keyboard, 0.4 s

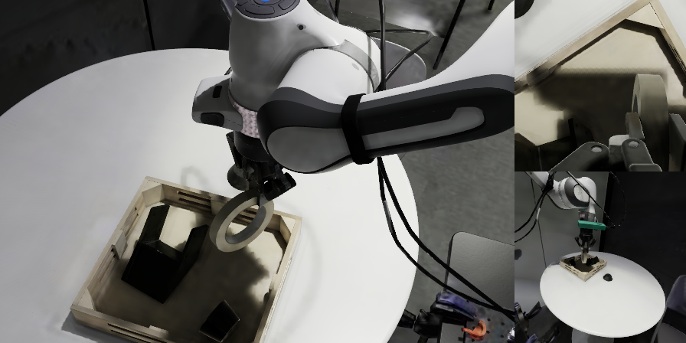R 2 703 537, -3 100 1, 60 2 -80, 19. Camera 884, 0 77 64, 100 0 0

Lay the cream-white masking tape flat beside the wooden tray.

> x19
